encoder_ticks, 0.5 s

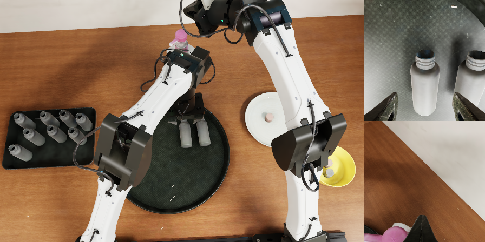R joints 15 129 138 -47 -32 -21, 546 -11 304, 52 69 -51, 79 -61 -1, 0. L joints -32 136 120 -82 4 -36, 357 10 67, -15 1 -99, 6 -100 -2, 50. Camera 24 20 891, 37 0 -93, -5 -100 -2
2223,3520,3620,1515,1687,1804,0,1678,3597,3414,1119,2094,1641,50

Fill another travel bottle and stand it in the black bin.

2223,3520,3620,1515,1687,1804,0,1678,3605,3326,1209,2094,1652,50
